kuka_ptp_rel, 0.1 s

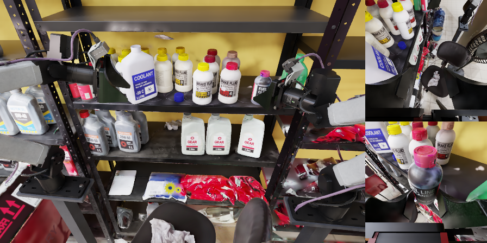R joints 11 66 22 40 -32 0, 323 -244 76, 73 69 -6, 68 -73 -4, 52. L joints -13 53 43 -18 60 27, 213 209 131, 23 -94 -23, -97 -23 -3, 80. Camera -381 -48 460, 80 10 -59, 12 -99 -1

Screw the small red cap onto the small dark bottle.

R: PTP_REL {A1 0.36, A2 3.58, A3 0.59, A4 2.97, A5 0.47, A6 0.28}
R: GRIP(10.7)
L: PTP_REL {A1 2.19, A2 -0.50, A3 -2.67, A4 4.67, A5 -1.38, A6 -3.00}
L: GRIP(80.6)
